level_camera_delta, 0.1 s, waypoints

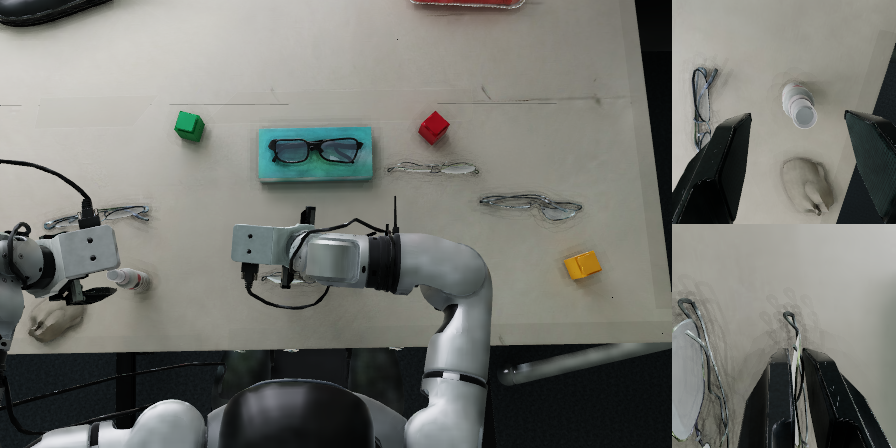R -65 831 125, -30 93 21, 8 -19 98, 8. L -288 721 76, 33 94 9, 26 0 -97, 53. Camera 861, 1 98 18, 100 -1 0

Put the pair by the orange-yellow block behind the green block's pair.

R493503502502497501492 L500500500500500500501
